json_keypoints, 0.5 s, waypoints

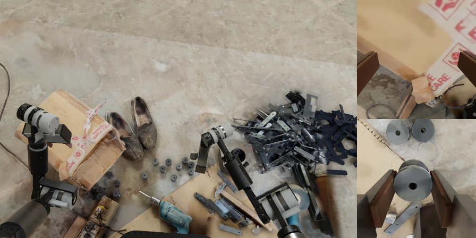R 531 -116 101, 0 0 -100, 99 -13 0, 30. L 491 470 335, 2 -2 -100, 2 -100 2, 74. Camera 79 -25 1445, 45 2 -89, 7 -100 1
{"right": {"points": [530.9, -116.1, 220.5, 505.8, -112.8, 100.6, 555.3, -119.3, 100.4]}, "left": {"points": [487.9, 472.0, 455.3, 491.6, 422.8, 336.2, 489.8, 516.8, 334.5]}}

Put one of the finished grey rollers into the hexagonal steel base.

{"right": {"points": [562.5, -272.4, 243.4, 543.6, -229.1, 131.3, 583.3, -231.2, 130.8]}}
